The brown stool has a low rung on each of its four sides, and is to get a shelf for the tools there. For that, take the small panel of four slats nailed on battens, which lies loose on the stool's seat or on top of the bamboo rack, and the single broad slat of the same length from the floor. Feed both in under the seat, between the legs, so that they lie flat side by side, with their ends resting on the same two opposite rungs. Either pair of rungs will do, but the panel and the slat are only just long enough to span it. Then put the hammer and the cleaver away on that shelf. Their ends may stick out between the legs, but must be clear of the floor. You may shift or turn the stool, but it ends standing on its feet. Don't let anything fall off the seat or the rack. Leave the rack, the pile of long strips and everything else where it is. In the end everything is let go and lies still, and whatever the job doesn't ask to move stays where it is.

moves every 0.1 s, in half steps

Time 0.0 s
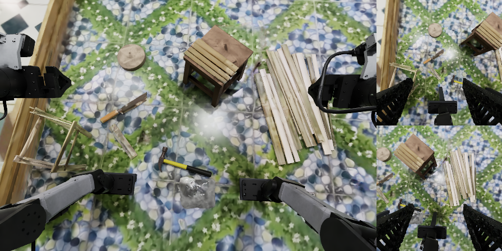C577 R585601295501589545600500498094 L408601303503589545600498498094

L495518507502494502500
L489536512505490503500
L489562512502486502495
L489564510506482501495
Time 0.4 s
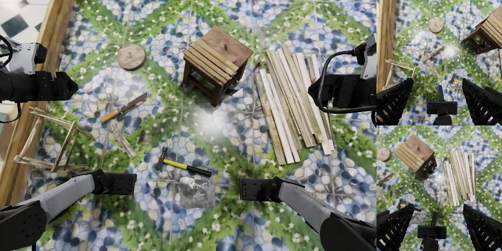C577 R585601295501589545600500498094 L407611303502592540600497501091

L491562511508482501500
L492562513506482501500
L494562515506484501500
L496566515504484501500
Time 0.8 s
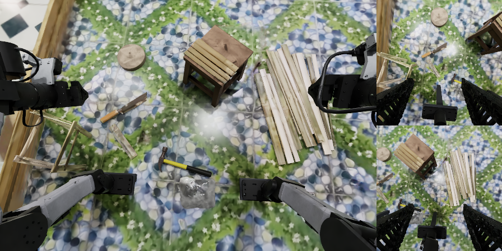C577 R585601295501589545600500498094 L407624302500593537600497508090

L498542512508488501500
L498542512506488501494
L496546513506488501494
L497566506502486500500
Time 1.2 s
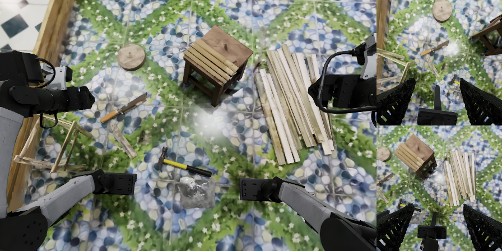C577 R585601295501589545600500498094 L406635302499594534599497513084

L499554506502488500500
L499554506502488500500
L499560508502488500500
L498578502498486500500
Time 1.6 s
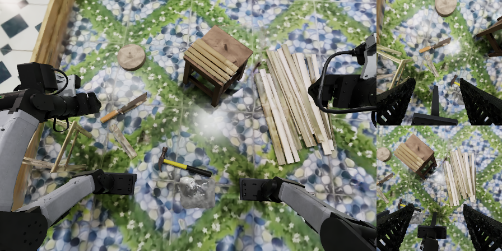C577 R585601295501589545600500498094 L406645301498595531598496519084

L499564504498488500500
L499564506500488500494
L499566506502486502494
L500582498500486500500
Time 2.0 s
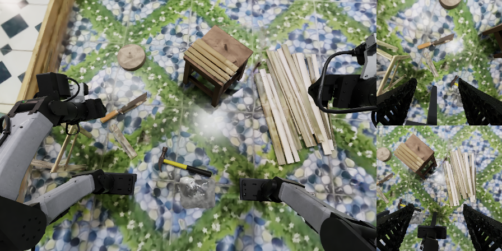C577 R585601295501589545600500498094 L407659299497596527597496525079

L500560502500488500500
L499558504502488500500
L497560505502488502500
L499582494498486500500
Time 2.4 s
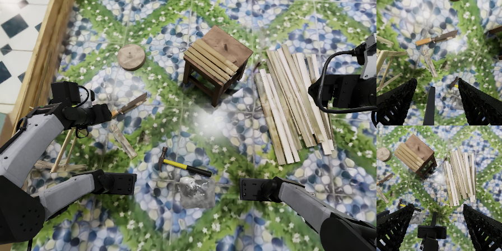C577 R585601295501589545600500498094 L407670297497597524595496530079

L500590488496484501494
L501586492500484500494
L499582494502484502500
L499580494504484501500
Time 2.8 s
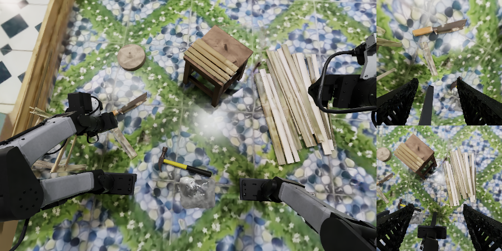C577 R585601295501589545600500498094 L407683293497598519593496535073

L501580492504482501500
L501580492504482501500
L500578488502482502500
L500576484502482502500
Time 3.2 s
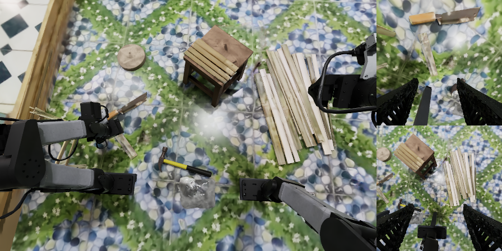C577 R585601295501589545600500498094 L408699287496599514590497543073

L501574480502484502500
L501552490504488501500
L500550486504488501500
L500554484502486502500
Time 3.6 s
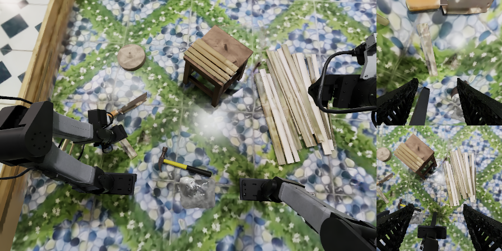C577 R585601295501589545600500498094 L409709283496599512588497548073

L503570463496484501500
L502554469496486503500
L500550474500486502500
L501552478503486504500
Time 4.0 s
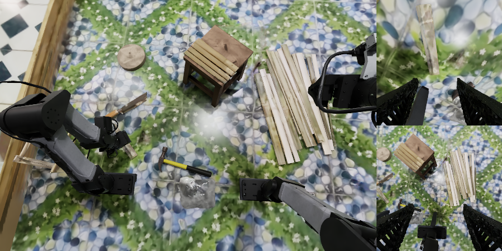C577 R585601295501589545600500498094 L410719277497600508584498554073

L501562466498486502500
L500546474500488502500
L499534480502488502500
L498528486505490503500
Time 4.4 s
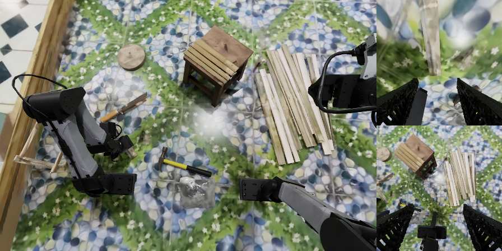C577 R585601295501589545600500498094 L411727272497600507582499558073

L500530474498490502500
L500526472496492503500
L499520478496492503500
L498516484498494502500
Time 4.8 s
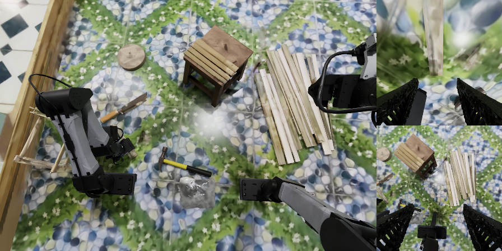C577 R585601295501589545600500498094 L411731269497600506580499560073

L498516482498494502500
L499516480496496503500
L499516480496494503500
L498514482496494503500
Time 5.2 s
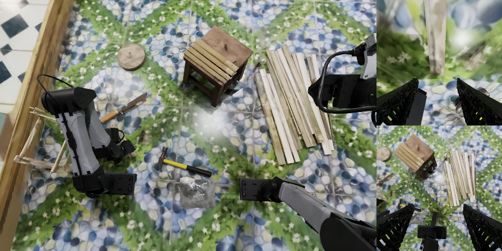C577 R585601295501589545600500498094 L411733267497600505579499561073

L498510488
L497508490
L497504492
L497504490
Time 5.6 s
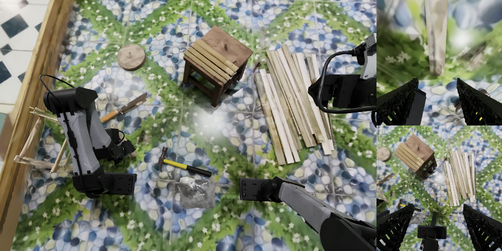C577 R585601295501589545600500498094 L411733267497600506578499562073

L498504488
L498504488494498503500
L498504488
L499504492
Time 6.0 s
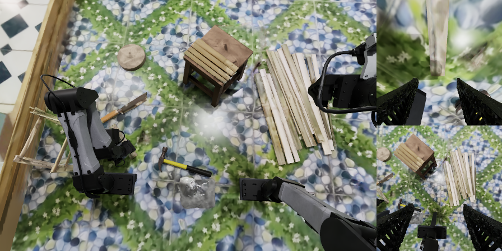C577 R585601295501589545600500498094 L411734267496600506578500563073

L499502494
L499500496
hold
hold
L498520502
